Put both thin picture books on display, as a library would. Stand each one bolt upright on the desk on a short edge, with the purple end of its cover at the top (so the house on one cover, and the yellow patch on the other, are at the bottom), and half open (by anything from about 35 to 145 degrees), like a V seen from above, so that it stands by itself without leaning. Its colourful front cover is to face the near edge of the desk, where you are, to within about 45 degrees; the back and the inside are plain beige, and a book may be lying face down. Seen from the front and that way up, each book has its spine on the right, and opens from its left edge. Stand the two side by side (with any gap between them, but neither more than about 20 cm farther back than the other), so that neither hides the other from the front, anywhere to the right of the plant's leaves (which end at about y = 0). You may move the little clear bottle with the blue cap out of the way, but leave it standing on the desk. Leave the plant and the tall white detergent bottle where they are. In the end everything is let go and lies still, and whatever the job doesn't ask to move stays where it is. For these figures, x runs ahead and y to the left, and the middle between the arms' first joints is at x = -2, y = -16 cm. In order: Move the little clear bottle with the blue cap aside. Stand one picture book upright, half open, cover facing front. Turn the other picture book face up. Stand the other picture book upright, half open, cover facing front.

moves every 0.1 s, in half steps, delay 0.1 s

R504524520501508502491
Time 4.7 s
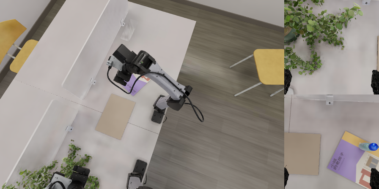C573 R468688335453587516533500594094 L422690208457589516535500594094

R509546537501518502491
R513558551503524503495
R508548558509528510490
R505538561513528515490
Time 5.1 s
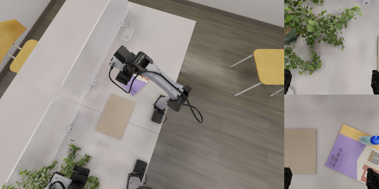C573 R470699339459590516539502592084 L422690208457589516535500594094

R504534563513530517495
R503536568513530517491
R502538570513532515491
R501536568515530515495
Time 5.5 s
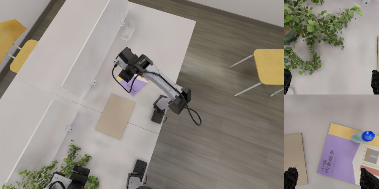C573 R472710347460589523552501586070 L422690208457589516535500594094

R502536570515532515500
R503536570515532515500
R503532570515530515500
R499514554514524513500
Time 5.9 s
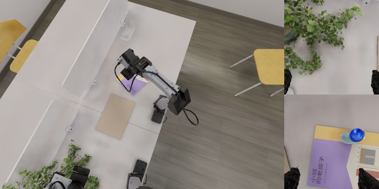C573 R474720355463588530563501577068 L422690208457589516535500594094

R495510549514520513500
R494512545512518511500
R500518544509518508500
R501516539508516506500
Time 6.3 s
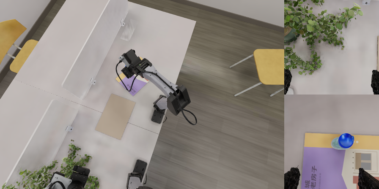C573 R475725360463585536570500572068 L422690208457589516535500594094

R500512535506514507500
R501510531506514507500
R500510529506512505500
R499510525506512505500
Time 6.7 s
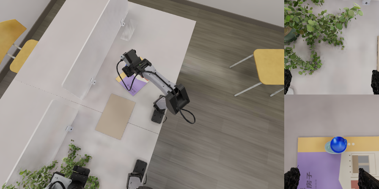C573 R475728364463584539573500568068 L422690208457589516535500594094

R501510525505512503500
R503510524503512503500
R502504522503510503500
R501502516503508503500
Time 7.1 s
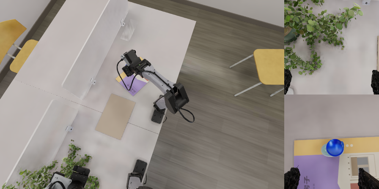C573 R475730366464584541575500566068 L422690208457589516535500594094

R499500513503506503500
R501500510503506503500
R501500510502504501500
R501498510
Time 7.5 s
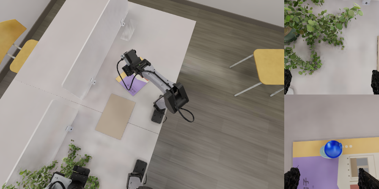C573 R475730366464584542576500565068 L422690208457589516535500594094

R501498510
R500498508
R499498504
hold
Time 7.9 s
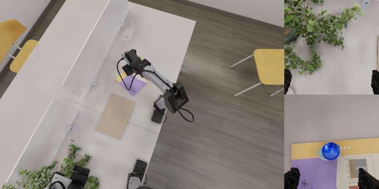C573 R476730367464583543577500564068 L422690208457589516535500594094

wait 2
R494522508
R489542512
R487556514
R492542509
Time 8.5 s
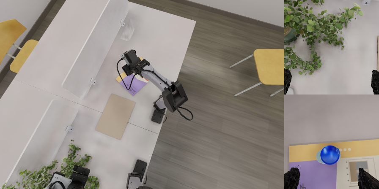C573 R475734369465583543577500564068 L422690208457589516535500594094

R487524514
R484516517506500505500
R484520517
R489524512
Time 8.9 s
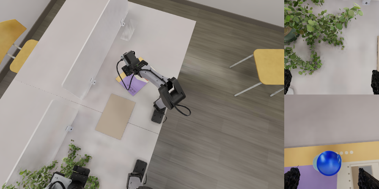C573 R473739371465583543577500563068 L422690208457589516535500594094

R490520509
R492516509
R492516507
R493518506
